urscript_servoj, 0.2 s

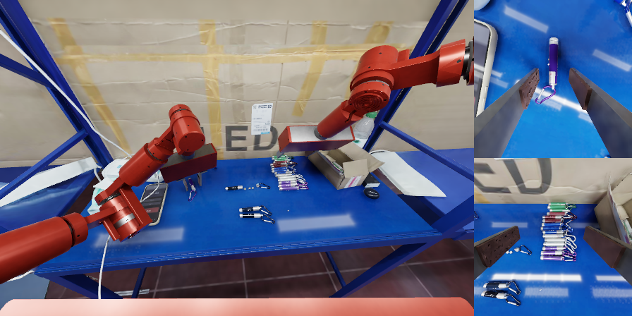R joints 52 93 -50 -84 122 42 62, 545 -193 137, 59 6 -81, 9 -100 -1, 94. L joints -147 -108 141 -86 -27 130 -92, 512 159 22, 21 12 -97, 47 -88 0, 43. Torso joints 557. Base. Head 0 38. Camera 107 2 462, 79 -1 -62, 0 -100 0
servoj([0.9109, 1.6314, -0.8698, -1.4665, 2.1304, 0.7260, 1.0814]) # right
rq_move(0) # right
servoj([-2.5689, -1.8791, 2.4631, -1.5004, -0.4631, 2.2741, -1.6092]) # left
rq_move(139) # left
set_torso([0.557])
set_base([0.000, 0.000, 0.0000])
set_head([0.0000, 0.6631])

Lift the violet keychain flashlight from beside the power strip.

servoj([-2.5508, -1.8780, 2.4712, -1.5078, -0.4574, 2.2712, -1.6192]) # left
rq_move(162) # left
set_base([0.000, 0.000, 0.0006])
